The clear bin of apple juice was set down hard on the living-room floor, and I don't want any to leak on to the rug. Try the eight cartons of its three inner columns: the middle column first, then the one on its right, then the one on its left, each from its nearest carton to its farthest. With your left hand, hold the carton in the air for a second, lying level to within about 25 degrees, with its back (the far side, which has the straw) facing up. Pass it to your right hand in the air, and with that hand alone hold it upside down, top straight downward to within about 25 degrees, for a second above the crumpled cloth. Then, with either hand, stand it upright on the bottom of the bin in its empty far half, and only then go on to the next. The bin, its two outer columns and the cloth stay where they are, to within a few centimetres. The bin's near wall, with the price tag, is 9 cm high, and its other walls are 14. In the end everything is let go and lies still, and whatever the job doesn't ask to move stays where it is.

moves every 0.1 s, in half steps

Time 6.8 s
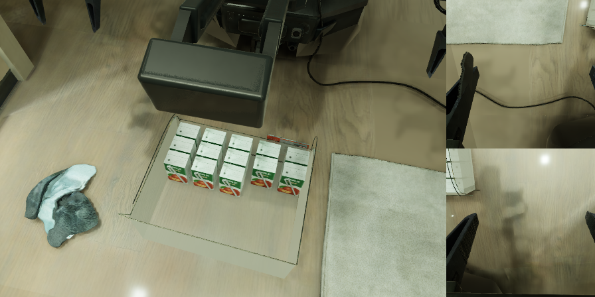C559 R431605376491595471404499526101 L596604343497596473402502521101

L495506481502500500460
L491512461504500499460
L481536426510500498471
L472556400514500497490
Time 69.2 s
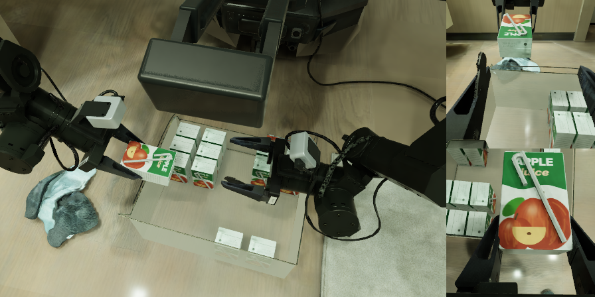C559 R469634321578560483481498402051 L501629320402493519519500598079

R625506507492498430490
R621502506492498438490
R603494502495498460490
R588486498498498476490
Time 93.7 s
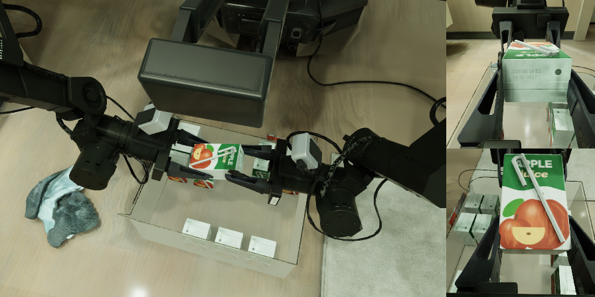C559 R496633321595526483482500402054 L502630320402493518518499598050

R496500501500500500531 L499500502
R470496505501500504522
R445490509 L500492498
R411478513500502508500 L504498493504496491490
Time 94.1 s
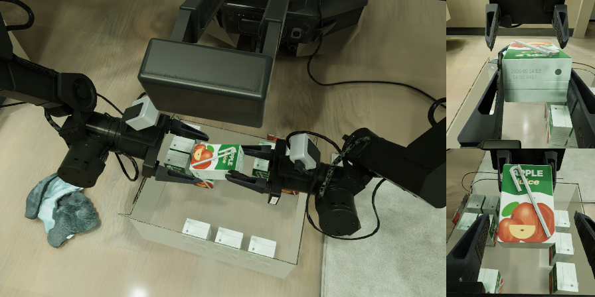C559 R490630322595524483482500402080 L503632321402496518518498598050

R393468517501502512500 L508506490511492479490
R391462516502502518500 L517516484523484458490
R398458512503502520500 L523522482532476443490
R404458512505502519500 L526520481533470441490
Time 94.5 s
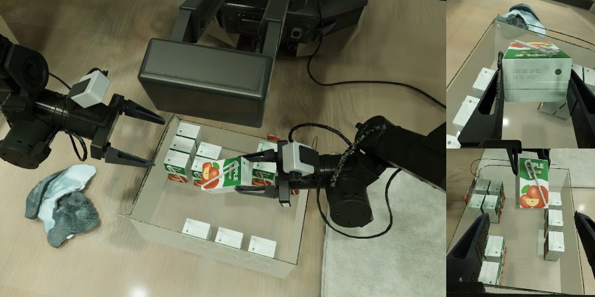C559 R471621326593532483482500402080 L506637317404527506500478597050

R404458512505502519500 L527518483533466441490
R422468508502502518500 L527522483532460443490
R439478504502502516500 L527520483530456446490
R466492502502502510500 L525520484526452447490
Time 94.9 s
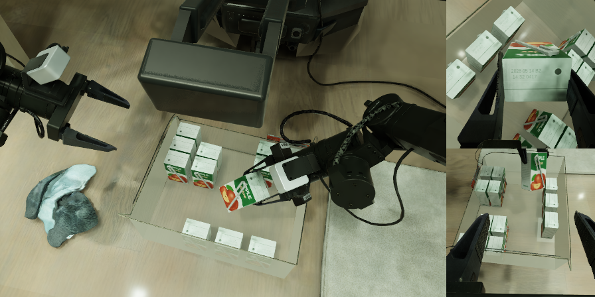C559 R459615328591539483482499402080 L513644313425566489458466584050

R484500500504502507500 L523520484523448449490
R494502499 L523520482518444453490
R496504499 L523524484515444451490
R496504501 L521524483509442453490
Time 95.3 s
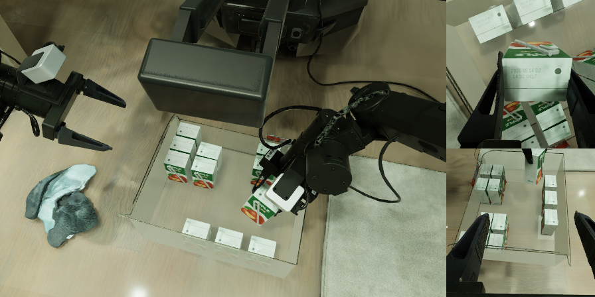C559 R458614328590540483481500402080 L520649309463589475418481555050

R496504501 L519524483504440456490
R496504501 L511520487500454467490
L506514492501468477490
L501508498502484489490
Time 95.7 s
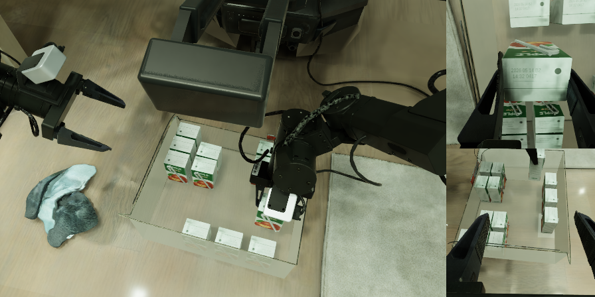C559 R458615328590541483481500402080 L523653307490595469404500529050

L499500496499494496490
hold
hold
hold
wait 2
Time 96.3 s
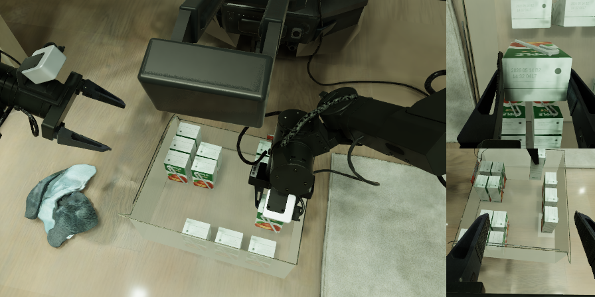C559 R458615328590541483481500402080 L523653307491595469404500528051

L500516498
L499530496
L501562494
L503588495
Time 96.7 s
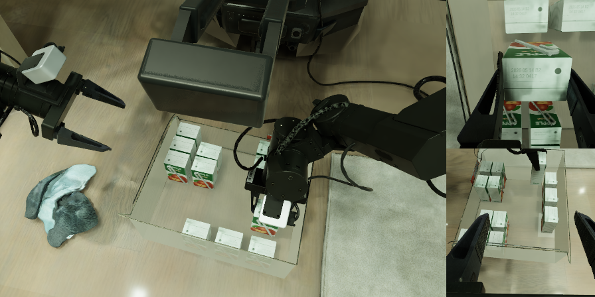C559 R458615328590541483481500402080 L521660306490594469404499528051

L507592494
L505582495
L504558493
L502540491
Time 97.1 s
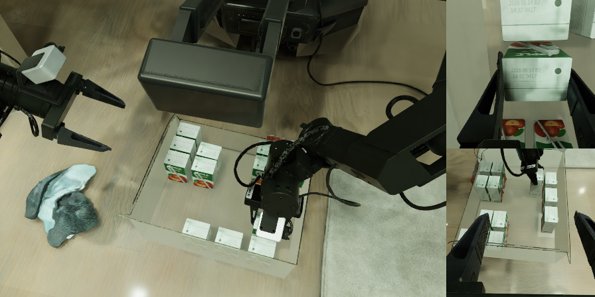C559 R458615328590541483481500402080 L522674306492595469404501528051

L503524493
L505518495
L503510497
L503506497
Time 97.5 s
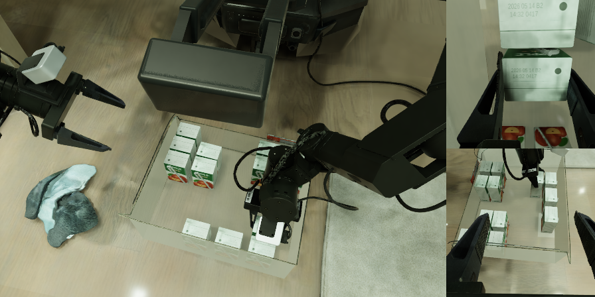C559 R458615328590541483481500402080 L522677305492595468404501527051

L504504499
L504502499
L504502499
L504502499
L504502499
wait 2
L500498500498502500514
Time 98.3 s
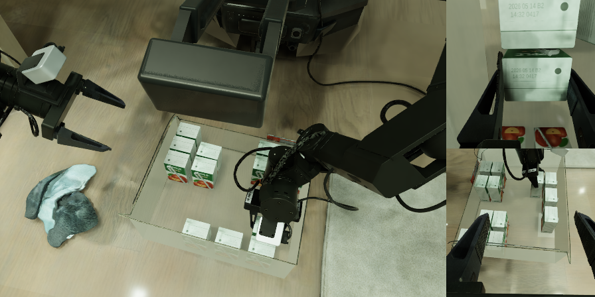C559 R458615328590541483481500402080 L522677305492595468404501527052

L500498500498502500508
L500484500500500500505
L501474506
L499446506
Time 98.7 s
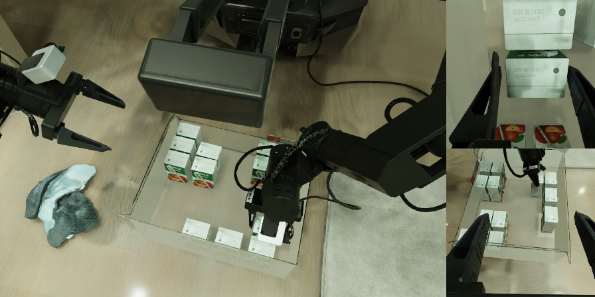C559 R458615328590541483481500402080 L523673304492594468404501527059

L498426511
L481432533
L468448555504500501500
L445478591510502500500
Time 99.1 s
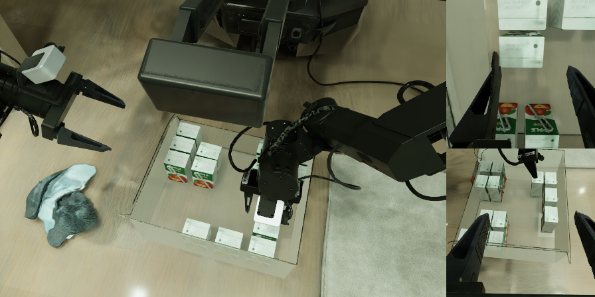C559 R458615328590541483481500402080 L519661310492595468403500525059

L432496613512504497500
L425506625514504497500
L424504621512502497500
L424502614512502497500
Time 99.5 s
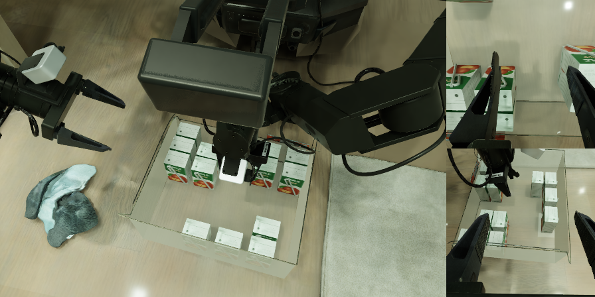C559 R458615328590541483481500402080 L506662332495597476403501525059

L423502617512502499500
L432506602510504498500
L443510588508504498500
L467514551
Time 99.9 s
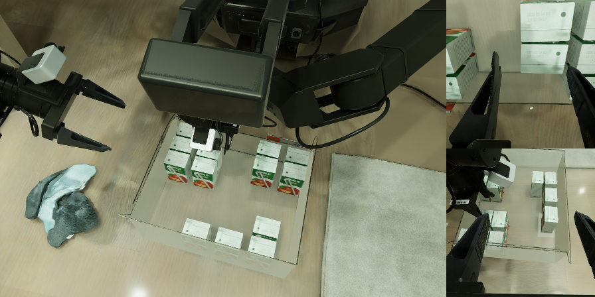C559 R458615328590541483481500402080 L494663350496598483404500527059

L483514525
L496508507
L499504502
hold
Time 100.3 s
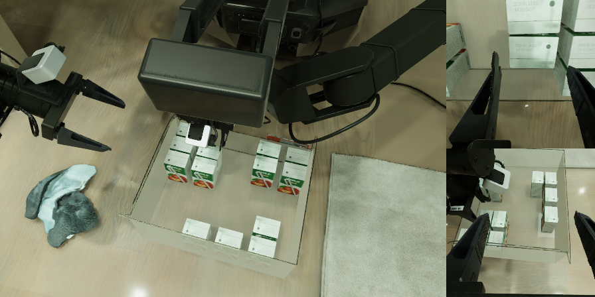C559 R458615328590541483481500402080 L492664352495598483404500527059

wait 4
L500512500
L500522498500502500500
L499532496
L503536493
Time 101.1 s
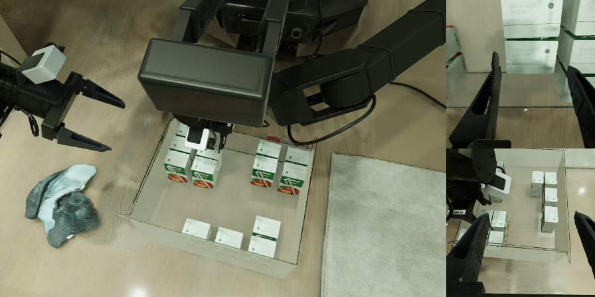C559 R458615328590541483481500402080 L492668352495598483404500527059

L501534496
L501532498
L502532500
L502532500
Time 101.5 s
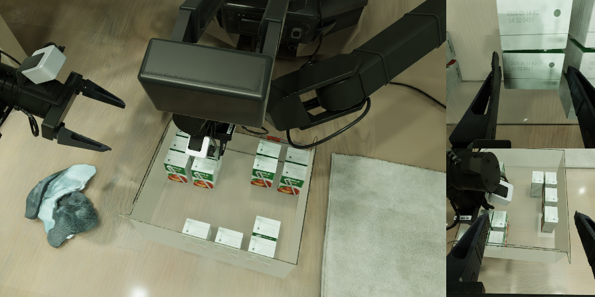C559 R458615328590541483481500402080 L491673351495598483404500527059

L502528500
L502524500
L502514500
L502506500
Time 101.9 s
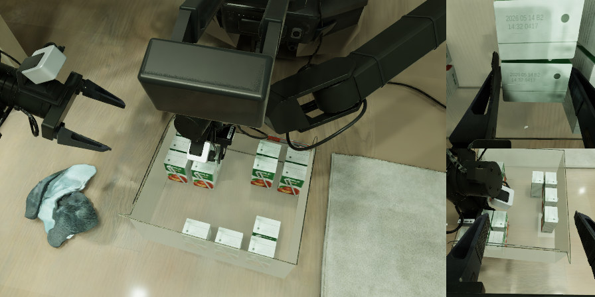C559 R458615328590541483481500402080 L492677351495598483404500527058

hold
hold
L500502502500504500477
L500504500500502500477
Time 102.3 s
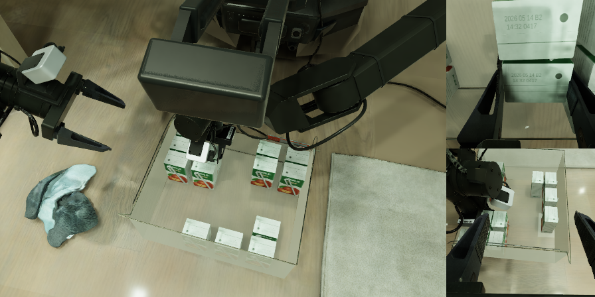C559 R458615328590541483481500402080 L492677351495598483404500528051

L500494500500500500485
L500486502500500500485
L500450500500500500486
L502418500
